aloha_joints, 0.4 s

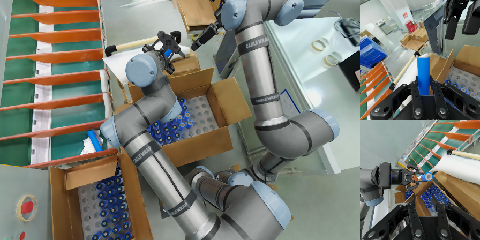R joints -80 -107 -48 -120 137 -43, 547 0 584, -18 71 -68, 72 -38 -58, 50. L joints -64 -76 -101 -59 54 68, 568 116 516, 67 -33 -67, -66 -67 -34, 35. Camera 96 220 1083, 32 -18 -93, -23 -97 11
[-1.114, -1.320, -1.758, -1.038, 0.947, 1.179, 0.40, -1.399, -1.873, -0.831, -2.090, 2.388, -0.758, 0.57]

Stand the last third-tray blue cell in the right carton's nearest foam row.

[-1.137, -1.177, -1.901, -0.954, 0.896, 1.239, 0.00, -1.399, -1.873, -0.831, -2.090, 2.388, -0.758, 0.57]
